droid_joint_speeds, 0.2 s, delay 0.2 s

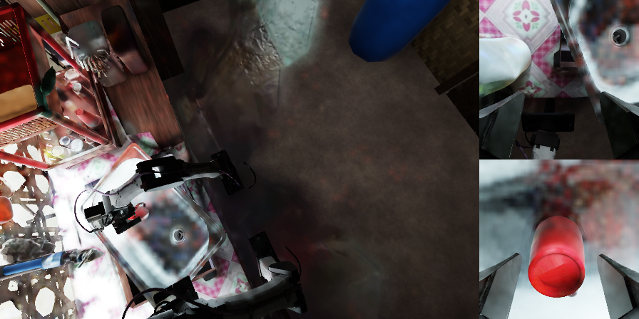R joints -3 127 94 -38 -7 -12, 462 -218 -2, 32 11 -94, 19 -98 -5, 87. L joints -14 86 111 -86 -7 -12, 278 156 305, 49 1 -87, 0 -100 -1, 87. Camera 35 6 1054, -11 -22 -97, -90 43 0

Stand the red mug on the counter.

[-0.01, -0.01, 0.00, -0.01, 0.00, -0.01, 0.00, 0.00, 0.00, 0.00, 0.00, 0.00, 0.00, 0.00]
